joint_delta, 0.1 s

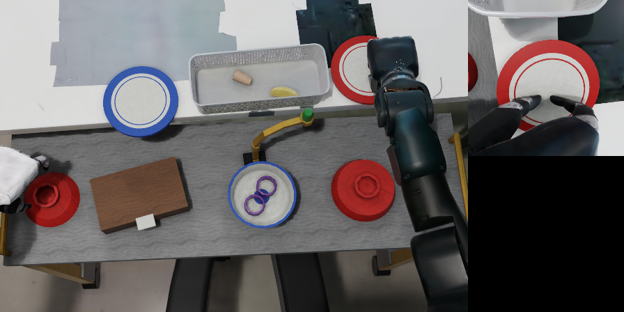R joints -51 -20 17 43 -69 9 31, 617 -252 13, 14 1 -99, 99 1 14, 11, tips -3 98 167, -4 136 176, -13 98 123, -34 102 116, -48 104 110. L joints -22 57 -29 13 41 -17 -10, 423 370 -8, -6 3 -100, 86 -50 -7, 65, tips 1 107 135, 1 196 135, 10 127 91, 27 127 89, 49 130 87. Camera 172 20 1004, 28 -1 -96, -4 -100 0

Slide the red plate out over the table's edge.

R523491503461494514526498t500500500i500500500 L500500500500500500500504t500500500i500499500
